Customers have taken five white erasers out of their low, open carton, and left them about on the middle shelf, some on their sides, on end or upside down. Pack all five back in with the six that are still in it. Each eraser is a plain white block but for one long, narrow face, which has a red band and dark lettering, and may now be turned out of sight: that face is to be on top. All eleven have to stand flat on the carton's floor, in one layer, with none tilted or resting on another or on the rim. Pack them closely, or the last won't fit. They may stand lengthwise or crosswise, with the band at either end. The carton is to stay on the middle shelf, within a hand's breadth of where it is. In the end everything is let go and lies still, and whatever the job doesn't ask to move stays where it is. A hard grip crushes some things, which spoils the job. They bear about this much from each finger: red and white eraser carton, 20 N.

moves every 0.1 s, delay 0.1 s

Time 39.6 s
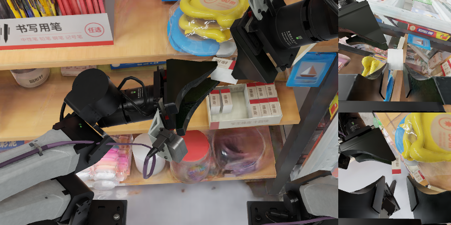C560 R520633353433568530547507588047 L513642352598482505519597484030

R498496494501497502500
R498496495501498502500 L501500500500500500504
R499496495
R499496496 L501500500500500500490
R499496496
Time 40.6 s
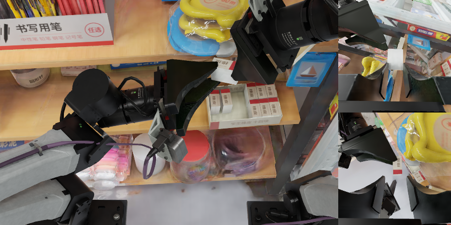C560 R520633352432568529546507589047 L513642352598482505519597484030

R499497496
R499498497 L500500501500500500504
hold
L500499501500500500490
hold
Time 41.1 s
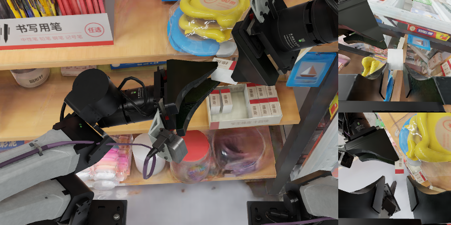C560 R520632351431566529545507589047 L513642352598482505519597484030

R495505511500501499500
R490510522500503499500 L500498500500500499504
R487513523500503499500 L500498500
R487515523500504499500 L499498500500500499490
R489515517501504499500 L499498500
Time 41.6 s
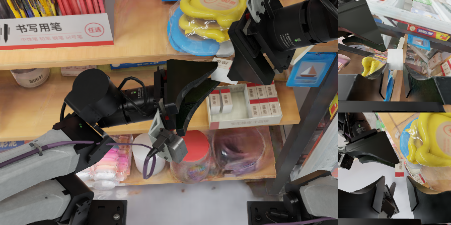C560 R518632352430565529543506590047 L513642352598482505519597484030

R491515515501505499500 L499498500
R494511513500504499500 L499498500
R497505510500503500500 L499498500
R499502510500503500500 L499498501
R499502509500503500500 L499498501
